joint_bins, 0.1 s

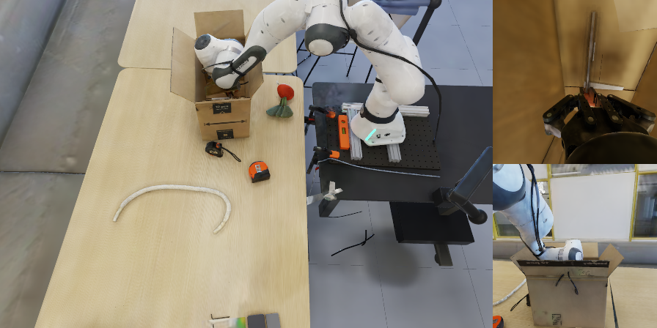R joints 0 46 -13 -96 -1 129 74, 601 -162 44, -24 -13 -96, 96 9 -26, 18. Camera 459 793 1175, 3 -46 -88, -100 -7 0

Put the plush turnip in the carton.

128 128 128 128 128 128 128 115
